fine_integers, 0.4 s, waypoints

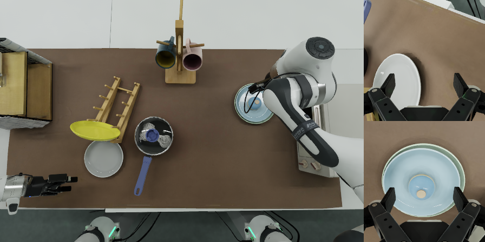R 676 -355 116, -1 -1 -100, 26 -96 0, 88. L 270 465 81, -10 -72 -69, -54 62 -57, 87. Camera 453 -2 879, 11 0 -99, -1 -100 0
67567,-35473,11628,31089,4161,-235,8756,27027,46466,8085,6969,-25376,10367,8705

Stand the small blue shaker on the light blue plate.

67383,-35561,11795,31047,4132,-212,8760,27082,46384,9482,6697,-25177,10973,8758
